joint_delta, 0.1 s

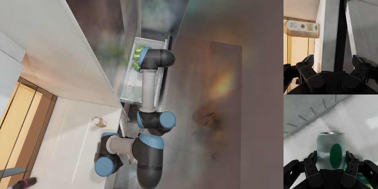R joints -218 -28 94 -152 -91 131, 570 -524 566, -6 2 -100, -20 98 4, 60. L joints -311 -52 141 -107 -77 -93, 101 76 753, 78 55 -29, -16 -26 -95, 85. Camera -15 -25 2083, 24 -17 -96, -58 -81 0

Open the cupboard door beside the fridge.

R497488519494504555460 L506458524474500296501
